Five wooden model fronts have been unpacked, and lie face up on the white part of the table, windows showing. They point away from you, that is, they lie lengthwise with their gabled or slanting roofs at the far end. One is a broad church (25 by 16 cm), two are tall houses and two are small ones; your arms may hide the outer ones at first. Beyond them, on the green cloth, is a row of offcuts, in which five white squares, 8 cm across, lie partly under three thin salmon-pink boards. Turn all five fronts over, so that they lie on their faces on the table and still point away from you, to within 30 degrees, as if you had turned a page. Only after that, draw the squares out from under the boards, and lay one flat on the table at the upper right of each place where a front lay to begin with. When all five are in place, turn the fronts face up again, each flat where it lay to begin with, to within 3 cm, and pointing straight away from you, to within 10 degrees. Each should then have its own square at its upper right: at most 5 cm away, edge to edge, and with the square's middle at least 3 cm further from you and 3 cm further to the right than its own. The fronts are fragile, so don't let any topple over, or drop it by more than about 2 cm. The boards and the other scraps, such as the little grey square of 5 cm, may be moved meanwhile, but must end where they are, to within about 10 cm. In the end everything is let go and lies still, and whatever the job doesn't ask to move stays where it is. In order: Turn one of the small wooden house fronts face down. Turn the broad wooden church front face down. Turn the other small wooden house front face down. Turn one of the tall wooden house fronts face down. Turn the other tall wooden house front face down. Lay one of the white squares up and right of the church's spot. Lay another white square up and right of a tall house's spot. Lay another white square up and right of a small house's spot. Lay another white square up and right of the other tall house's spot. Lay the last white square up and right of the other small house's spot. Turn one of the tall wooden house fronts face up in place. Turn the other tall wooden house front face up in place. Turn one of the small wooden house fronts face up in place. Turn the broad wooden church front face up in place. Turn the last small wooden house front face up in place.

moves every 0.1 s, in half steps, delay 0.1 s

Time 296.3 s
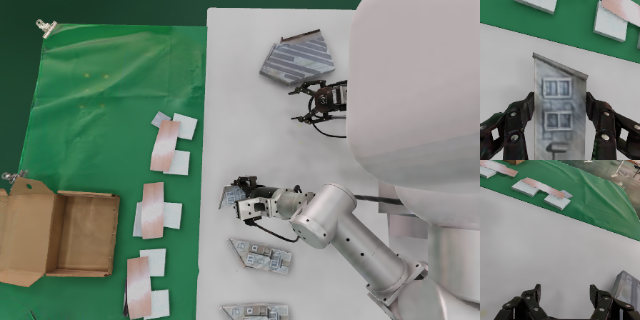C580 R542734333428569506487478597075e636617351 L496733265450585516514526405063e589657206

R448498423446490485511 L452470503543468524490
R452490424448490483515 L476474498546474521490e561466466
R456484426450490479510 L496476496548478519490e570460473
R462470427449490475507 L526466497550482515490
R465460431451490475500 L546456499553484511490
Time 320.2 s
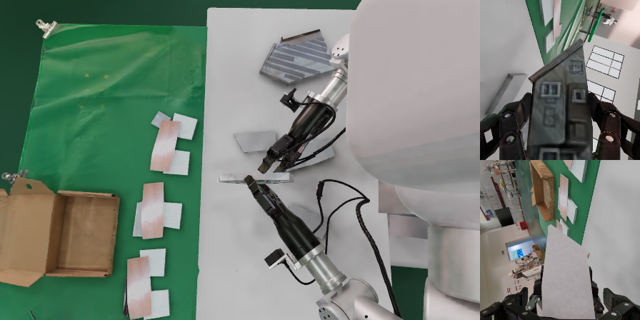C580 R519706273439527426541591499103e619635357 L511709276445527579542591499072e600639175

R500502496500500498460
R500500496500500500460
R502502498500500500479
R500500498500500500485
R500500498500500500485
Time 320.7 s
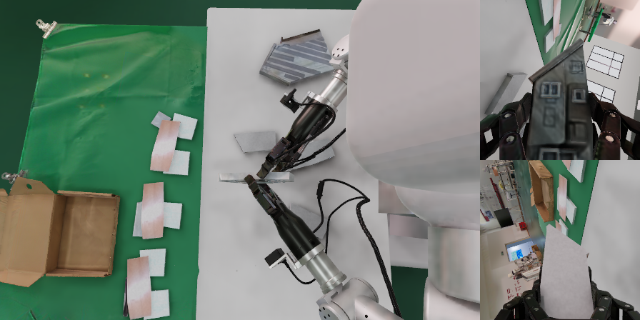C580 R519706273439527426542591499071e619635357 L511709276445527579542591499072e600639175

R500500498500500500485
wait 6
L500500500500500500535
L500500500500500500535
L500500500500500500528
L500502498500500500511
hold
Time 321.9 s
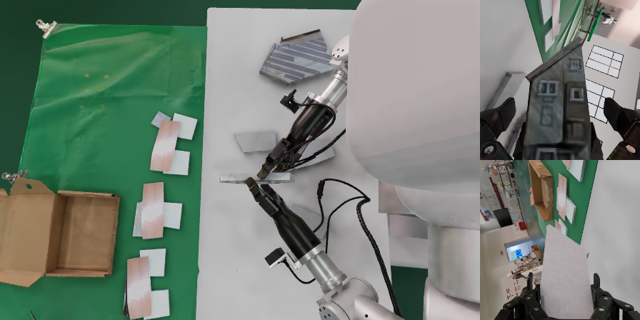C580 R519706272439528426542591499071e619635357 L511709276445526579542591499105e600639175

L498504498
hold
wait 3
R514502523506498501490 L516492476
R531502543512498501490 L533484450
R529532549530494503490 L529494429486514505500
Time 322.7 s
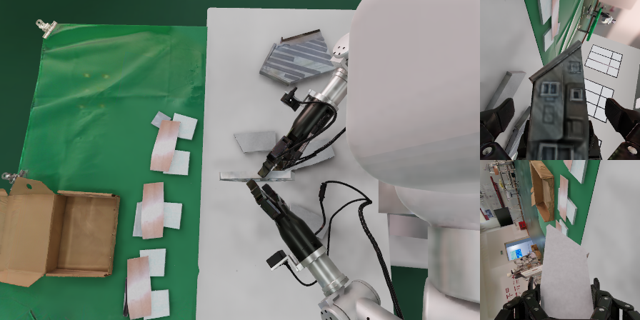C580 R520706275439529426541591502071e620633358 L513708273445526579542591499106e599637173

R518556542547490505490 L514504424477530512500
R513560547553490507490 L487508429470538517500
R517558547555490508490 L469516437466542520500e405462435
R523554552557492510490 L461514438462544520500
R528546555555492510490 L457514432460540520500
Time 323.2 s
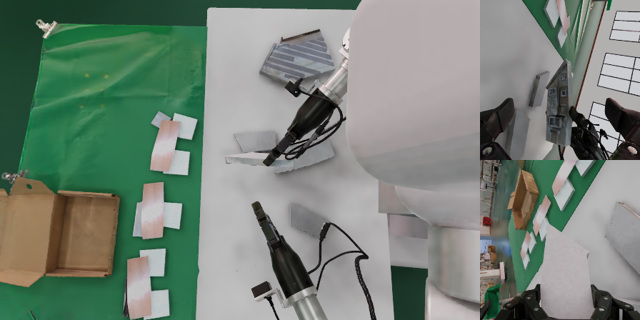C580 R524720289441555442533583545071e622625364 L513710256466541585526591467106e585626158

R535540563555494510490 L452516426456538521500
R537536569555494510490 L450518423454534521500
R545530570553494509490 L438518420452530523500
R548526576555492508490 L433520418452526523500
R558528580555492506490 L417524418452518527495
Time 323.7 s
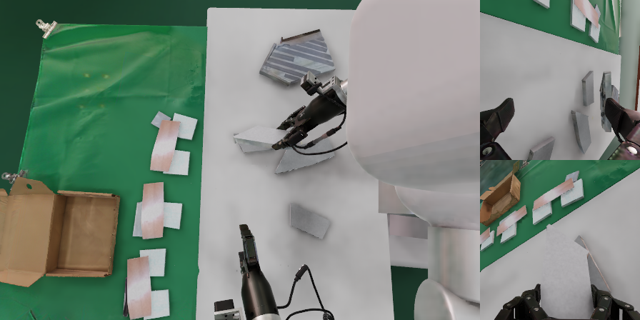C580 R531729308436571472520551583071e628619363 L502717235482570569494569428106e565614149

R563530584555492504490 L409530419452512527495
R569538587552492499490 L406532429456506527500
R569542581546490497490 L401534438462500526500
R558548560534492497490 L406536445468494525500
R551554543523494494490 L408536443472488525500
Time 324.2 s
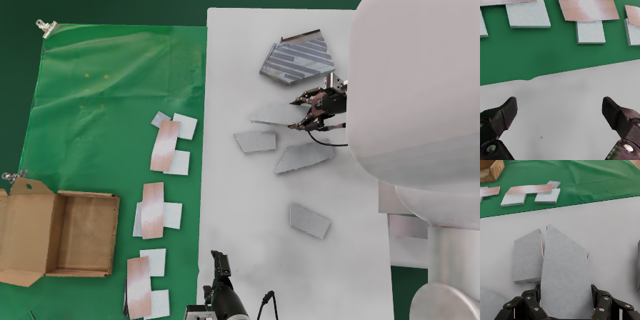C580 R544737329434575500511509599071e636616353 L478728213466587536478530407101e558615151

R527544523514496497490 L414536444478484522500
R511536511 L418536444480480522500
R504522502502500500524 L425534439482474524500
R502508502502498500524 L435534438486470524500
R502500500500498500519 L452530443490470521500
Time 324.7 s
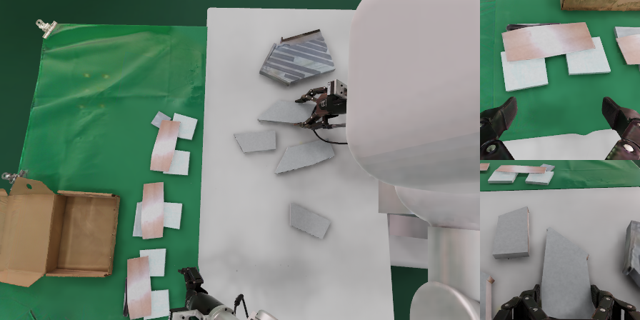C580 R549745333436577505509501600081e636620351 L454736197442581509491505401101e559631160

R504500502500500500507 L465524449494472519500
R496474498500498502500 L478518460497478514500
R489450495498496502500 L485514467499482510500
R446452481489488509500 L492508481499490506500e517526532
R406464467482480516500 L499504494e510512517
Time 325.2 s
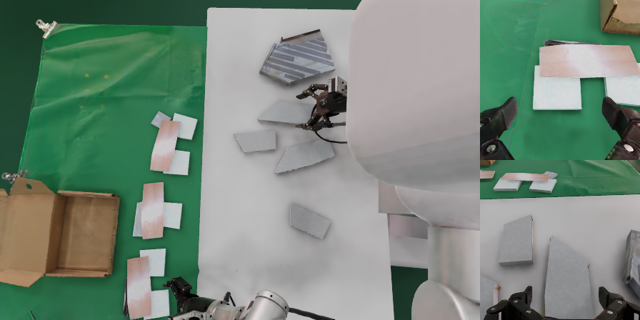C580 R546740331434575502507504600094e635618354 L446740187431572493509500400101e566646173

R379474460480474516500 L502500496
R375480452479472514500 L502500496
R369484453481470508500
R369490453484468500500
R371488459487470491500
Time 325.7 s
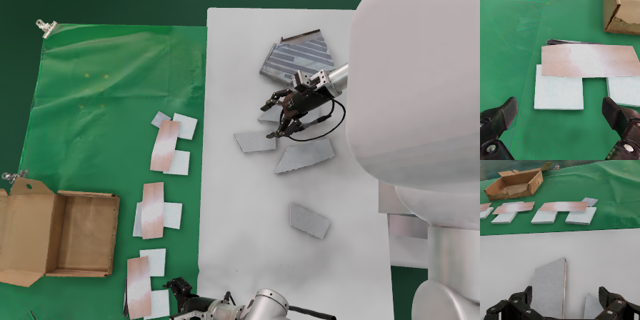C580 R517735319431567471483524596094e615624370 L446740186430571492510500401101e567648175

R378488462489474487500
R374482465492480485505
R374484465498484480505
R372488463506494481500
R371492459514502482500
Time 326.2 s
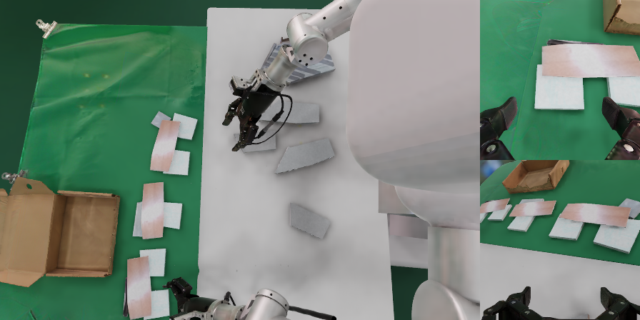C580 R490734307452575455471535589098e590637370 L446740186430571492511500401101e567648175

R392498451519512488500
R403500458522518496500
R433508453520520502500
R444512460521524506500
R465518457519524506500
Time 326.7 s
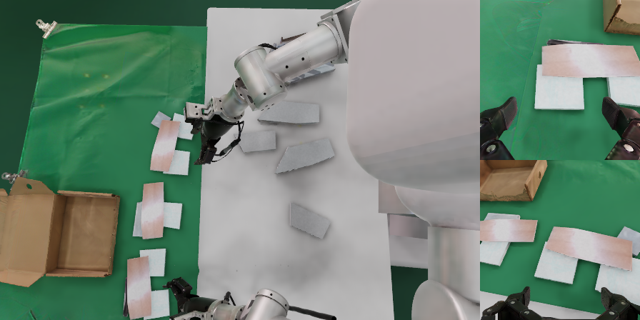C580 R465736299451584478488518598099e568652348 L446740186430571492511500401101e567648175

R472518465517524508500
R491522467513522509500
R503528472513518507500
R508526477511512505500
R506522481507510505500e495500474
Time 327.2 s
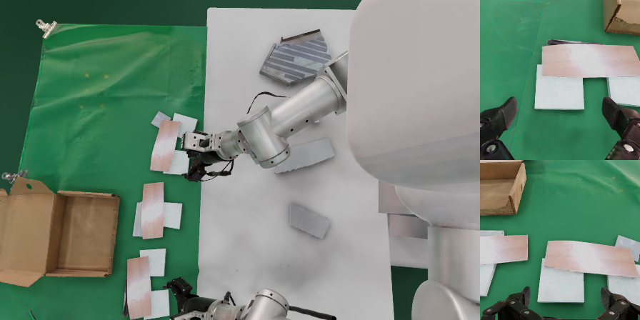C580 R458739293441581502507503600099e567658325 L446740186430571492511500401101e567648175

R507516491504504504500e494498497
R504506496
hold
R500500504
R500500504
R500502504
hold
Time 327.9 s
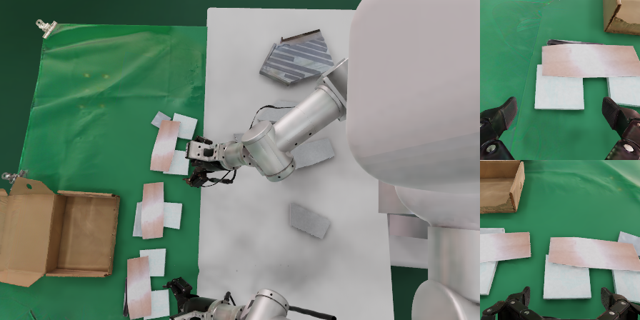C580 R459741291440580505510501600099e567658322 L446740186430571492511500401101e567648175

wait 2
R490514503 L488512499
R478526502 L478524496
R476522502 L476524496
R478516502e465492508 L479522496
R488510501498502500464e473494511 L490512499500500500460
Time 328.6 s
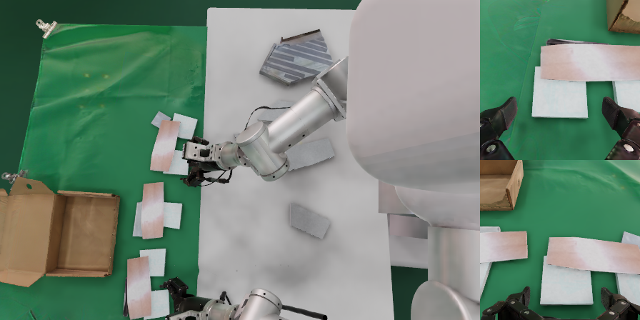C580 R456745291440580505510500600099e564658321 L442744185430571492511500401101e564649177

R492500501502500500464 L498504500500500500460
R498500498500500500473 L500500500500500500467
R498498496498500500488 L500500500500500500485
R500498498500500500488 L500502500500500498488
R500498498500500500488 L500502500500500498488
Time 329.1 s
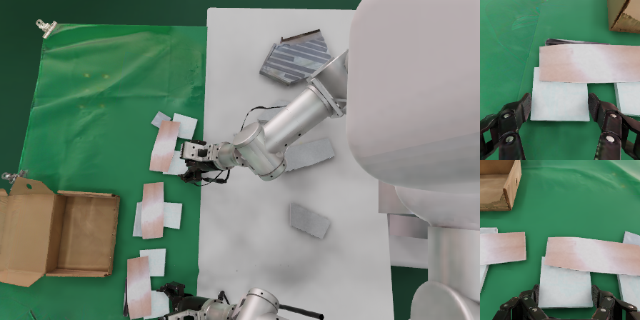C580 R455746292440580506510500599076e561657323 L441745185430571492511500401073e562649178

L500500500500500500488
hold
hold
R504494498499500492490 L506494499501500492490
R508488497498500482490 L510488499502500484490
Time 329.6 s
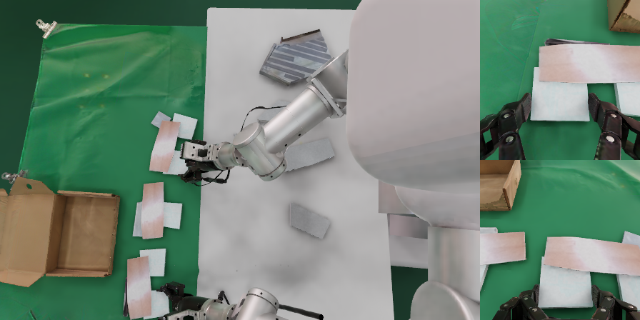C580 R455746291441581506510500600076e560656323 L442745186431572493511500401073e561648177

R506478501497502474490 L510482499501502474490
R506474503497502468490e425470510 L508476501501502468490
R512470503497502466490e419464510 L514470501501502466490
R517470510499498468490 L520466502503502466490
R541480504500500482490 L538474502500502482490
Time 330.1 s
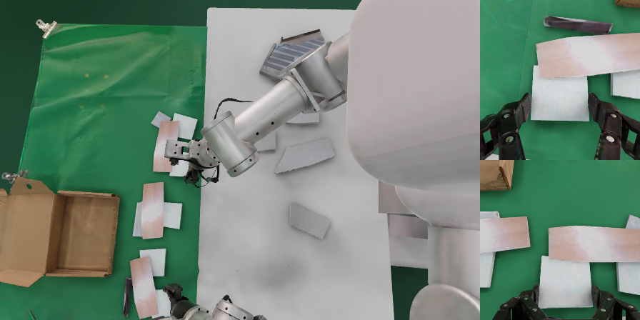C580 R462742290469595502509501600076e547652324 L449741187458591496510501401073e550639169

R558486500 L554482500e542496478
R564486495e529514531 L563486508e550496477
R548474497e513504533 L545470505
R516478502 L516474500
R504494500 L504492500
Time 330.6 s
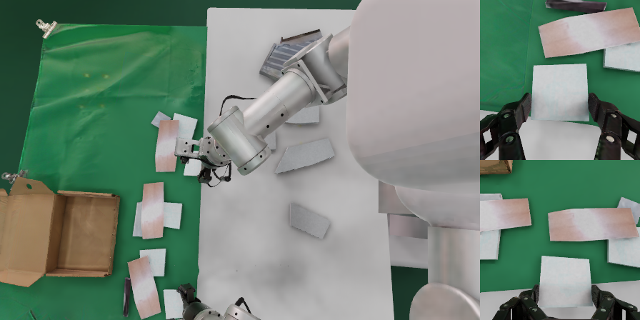C580 R472736289471596503510500599076e548652327 L459736187459591496510500401073e553636164

R505504506
R504504504
R502502504
R502502504
R502502504
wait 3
R496490524497502510490 L499492508501504510490
R493480551496502521490 L500482516500508520490
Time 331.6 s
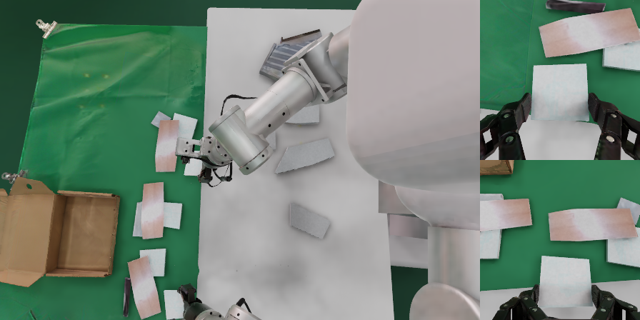C580 R472736290469595502510501599076e550652330 L459735188457590496510500400073e556635164

R513488585495504527490 L525490532501514528490
R528494600493504531490 L545498548501518534490
R556506615499504526490 L592520555503518528490
R568510612502502522490 L618532556502518522490
R581516608506498518490 L618544538501512512490
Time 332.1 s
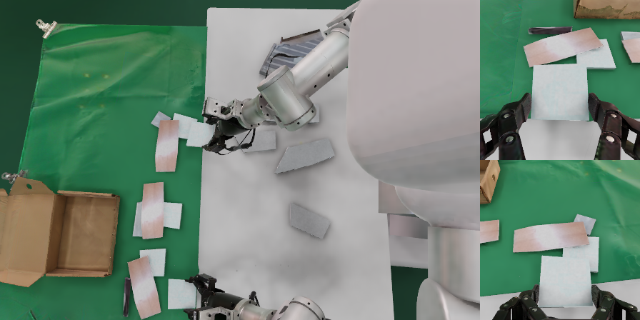C580 R477733314446584501513507599076e576651353 L467732197433574503496500400073e578635163

R585518606507496513490e624444558 L603546522502506504490e613512561
R585528588509496505490e600450536 L569546507
R578534578508498501490 L548548501
R560540558506498497490 L526538499
R549546545504498496490 L516532500
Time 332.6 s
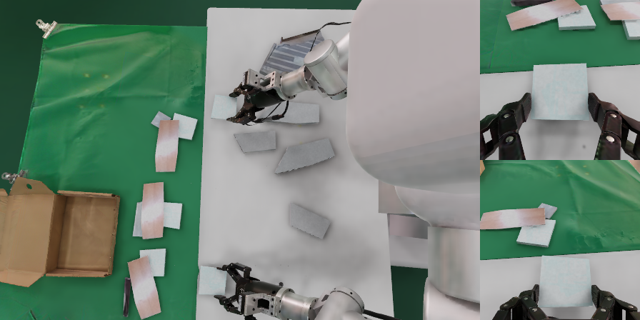C580 R496739337439579504509502600076e600639365 L485742202430571507491500400073e600639175

R525538526 L504516500498500498525
R514534517e514510480 L498504500500500498525
R503518506502500500521e510512481 L498500502500502500520
R500506504500502500521 L498500502500502500507
R498500502500500500517
